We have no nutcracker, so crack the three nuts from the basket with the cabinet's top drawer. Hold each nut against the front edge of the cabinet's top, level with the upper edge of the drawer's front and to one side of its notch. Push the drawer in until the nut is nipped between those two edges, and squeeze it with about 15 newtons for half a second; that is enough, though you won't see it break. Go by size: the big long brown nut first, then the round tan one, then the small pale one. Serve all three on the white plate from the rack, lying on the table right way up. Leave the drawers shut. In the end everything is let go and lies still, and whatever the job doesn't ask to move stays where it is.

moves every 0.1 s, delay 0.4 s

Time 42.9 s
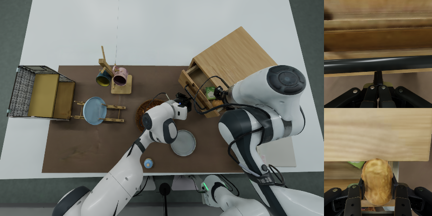C580 R579644279511599507557499418041e599587157 L550671292569558543553500415000e445606174

L490497493
L479495485
R498495497 L460490473
R496490496 L444485463
R495474495 L430483462499498502500
R494459496 L421483463498497504500
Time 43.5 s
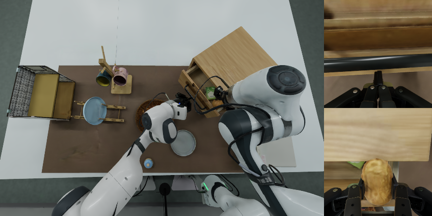C580 R579644279511599507557499418041e599587157 L550671292569558543553500415000e444605174

R484452486 L416485472496495505500
R473453475 L415488480494495505500
R456471457499499503490 L415490487492494506500
R445486443499499504490 L416491491491493506500
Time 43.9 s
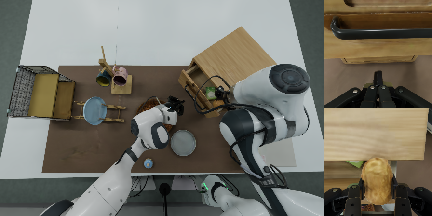C580 R580641278512599507557499418041e599587157 L536668286569558544554500416000e435598167

R439498432498500504490 L418491493491492505500
R438505424498500504490 L420491494491491505500
R440516420497501505490 L421490494490491505500
R443524419497501505490 L422490495490491505500
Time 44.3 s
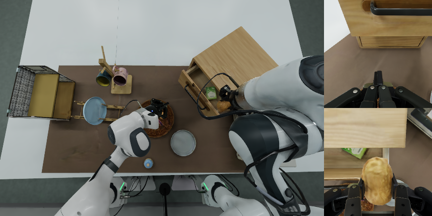C580 R575628272512599507557499418041e599586155 L511663283562563547559502419000e425590155

R448540423497501506490 L422489496491491505500
R451553428497501507490 L421489497491490505500
R459569440498501508490 L422489498491490505500
R467580448498501509490 L422489498491490505500
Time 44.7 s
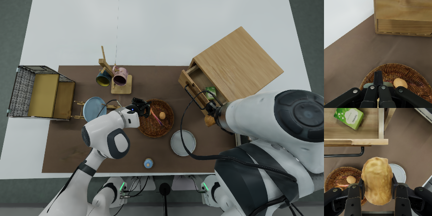C580 R559627255511599506558498418041e600584146 L486661284554569548565501424000e417587147

R475587458498501509490 L422489499491490505500
R481590464498502509490 L422489500491490505500
R484591468499502508490 L433490501492491504500
R485590469499502508490 L443490502493492504500
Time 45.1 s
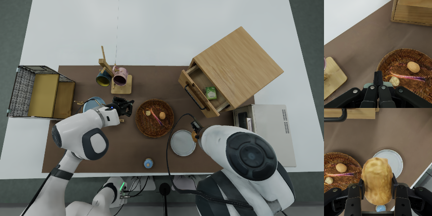C580 R548639239510599503558497419041e603583136 L462657284546575548572501430000e411586140

R485589470499502508490 L466492503495494502500
R485588471499503508490 L483494504496496501500
R486589475499503507490 L494495504496497500500
R486589479499503506490 L497496504496498500500
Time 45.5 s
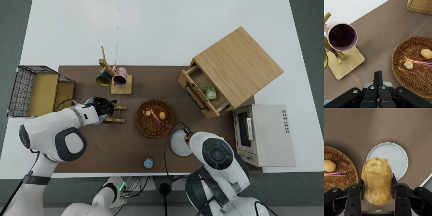C580 R544664234508600501559497419041e604583133 L439655284538579547577501436000e408586137

R487578483499503506490 L497496504497498501500
R488566485499504505490 L497496505497497501500
R488548487499504505490 L497496505497498500500
R489535487499504505490 L499498505
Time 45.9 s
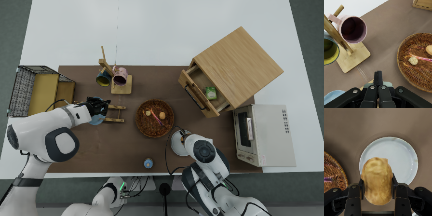C580 R543688230505600501560498420041e603583135 L433655284536580547578501438000e408586136

R489526488499504505490 L500500505
R489523487500504504490 L501502504
R490523487500504504490 L502502502
R490524487500504504490 L502501501
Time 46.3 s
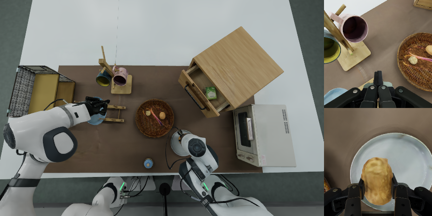C580 R543706229504600500560498420041e599583141 L432653284535582546579500439000e407586136

R491520487500504504490
R492515488500504504490
R492510488500504504490
R492507488500504504490
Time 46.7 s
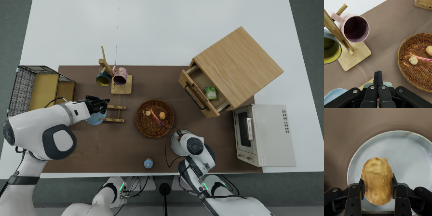C580 R543711229504600500560498420041e597584144 L432653285535582545580499439000e408586138

R492506488500504504490
R492506488500504504490
R493505488500503503490
R495503491
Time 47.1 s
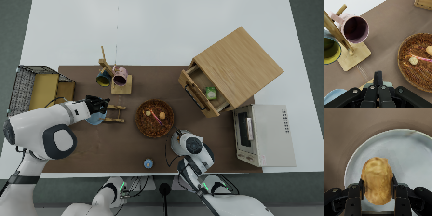C580 R542714229504600500560498420041e596584146 L433654285535582545579499439000e408586138

R498500494
R500499496
R502498498
R502498499
